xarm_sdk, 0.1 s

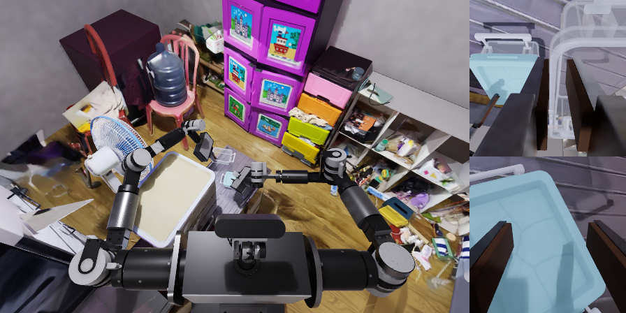R 566 22 85, 58 35 -74, 74 -59 31, 42. L 653 140 126, -9 -46 -88, 98 -19 0, 9. Camera -146 41 1333, 56 -1 -83, 0 -100 1
right.set_servo_cartesian([566.5, 22.1, 84.6, 157.4, -37.0, 65.5])
right.set_gripper_position(482)
left.set_servo_cartesian([653.1, 139.8, 126.2, 179.9, 27.9, 78.8])
left.set_gripper_position(105)

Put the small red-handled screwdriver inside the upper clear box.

right.set_servo_cartesian([529.7, 50.5, 78.7, 162.4, -45.2, 64.8])
right.set_gripper_position(468)
left.set_servo_cartesian([653.2, 139.8, 126.1, 179.9, 27.9, 78.8])
left.set_gripper_position(0)
